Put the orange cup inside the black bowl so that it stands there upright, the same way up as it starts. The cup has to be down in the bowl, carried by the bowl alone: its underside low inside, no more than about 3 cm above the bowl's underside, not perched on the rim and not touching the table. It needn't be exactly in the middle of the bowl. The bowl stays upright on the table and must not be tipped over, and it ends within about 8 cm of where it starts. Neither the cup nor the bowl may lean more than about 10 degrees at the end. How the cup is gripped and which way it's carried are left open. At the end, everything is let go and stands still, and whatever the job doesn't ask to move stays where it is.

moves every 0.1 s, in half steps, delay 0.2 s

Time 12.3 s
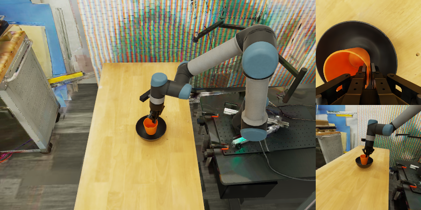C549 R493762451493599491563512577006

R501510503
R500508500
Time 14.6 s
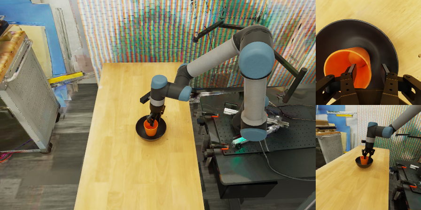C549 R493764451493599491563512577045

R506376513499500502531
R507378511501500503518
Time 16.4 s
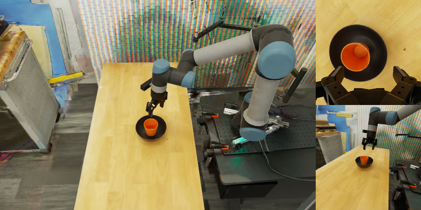C549 R495743453492599491563512577085

hold
hold
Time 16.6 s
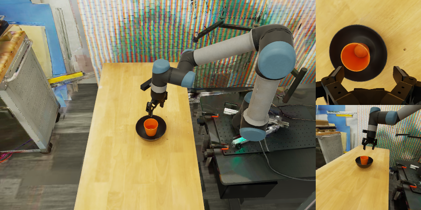C549 R495743453492599491563512577085

hold
hold
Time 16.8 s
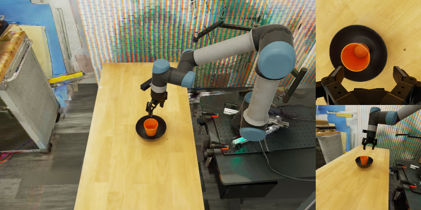C549 R495743453492599491563512577085

hold
hold
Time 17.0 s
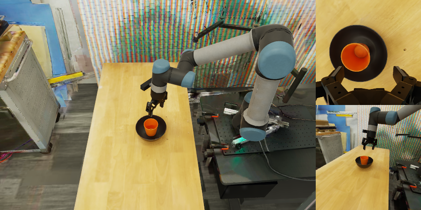C549 R495743453492599491563512577085

hold
hold
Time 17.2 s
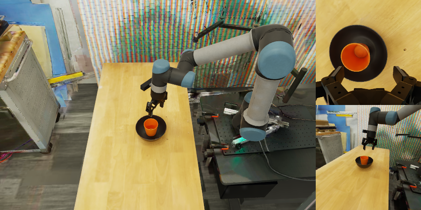C549 R495743453492599491563512577085

done
